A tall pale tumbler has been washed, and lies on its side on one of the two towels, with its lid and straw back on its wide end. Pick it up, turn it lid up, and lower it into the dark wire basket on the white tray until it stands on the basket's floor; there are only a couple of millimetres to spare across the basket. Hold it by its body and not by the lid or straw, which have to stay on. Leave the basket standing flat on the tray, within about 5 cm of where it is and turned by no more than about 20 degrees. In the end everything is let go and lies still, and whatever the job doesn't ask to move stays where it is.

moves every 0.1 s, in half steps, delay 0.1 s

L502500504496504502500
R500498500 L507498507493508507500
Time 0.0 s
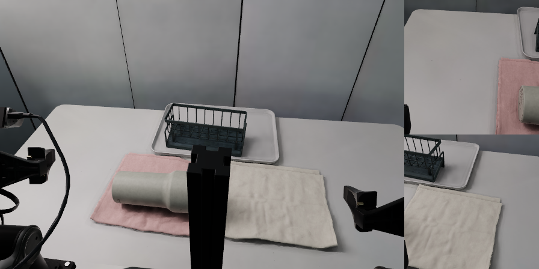C540 R566590326493548587600498508100 L421590345502549587600497499100

R498496502 L514498516486520516500
R499496504502498500500 L523494525479532523500
R497492504504496500500 L537492536473544528500
R497490506506496499500 L544494543470550532500
R497486508506496499500 L550498548470556536500
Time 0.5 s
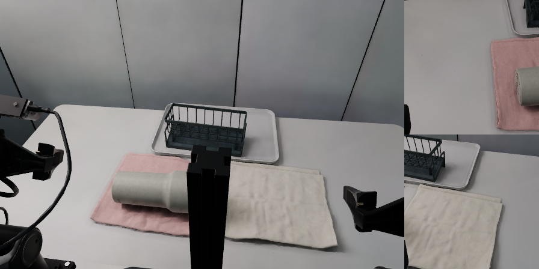C540 R565590326493548588600498509100 L424590349510562577598508481100

R497484510508496501500 L557502549470558536500
R498482512508496501500 L563510549472560534500
R496482513508496501500 L565514550474560534500
R498484514506496501500 L569522548476560533500
R498484514506494501500 L576526545478562531500
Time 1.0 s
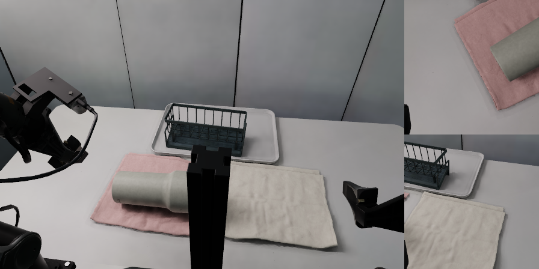C540 R565588327490544589599498512100 L435593358518582554577522440100

R496484515506494501500 L582536540477562529500
R496484513506496501500 L583542536477562529500
R498484512506498499500 L586550529477564529500
R498484512506496499500 L588556525479564527500
R498484512506496499500 L589566517479564527500
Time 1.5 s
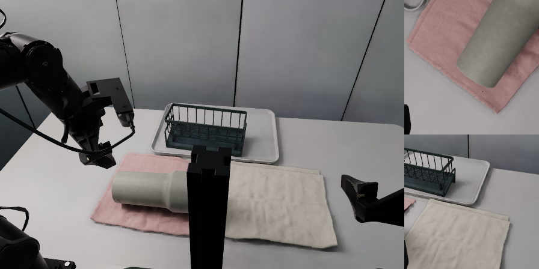C540 R564586328487541590599498515100 L450603365516595528538520410100

R498484512508496499500 L590574509477566527500
R497486510506498499500 L581570502481560523500
R497488510506498499500 L572566497482554520500
R499490508 L556552495488540514500
R497492508 L544540495489530509500
